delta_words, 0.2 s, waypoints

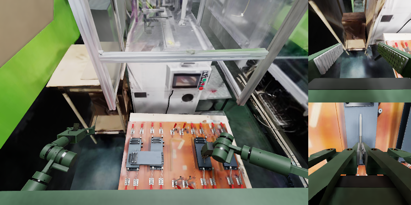R 320 925 357, 0 99 14, 100 0 -5, 5. L -414 782 487, 0 67 74, 100 1 -1, 85. Base. Camera 984, 0 75 66, 100 0 0

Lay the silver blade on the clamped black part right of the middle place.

R down 2 near 1 tipaway 0 open 16 L right 0 B500500500
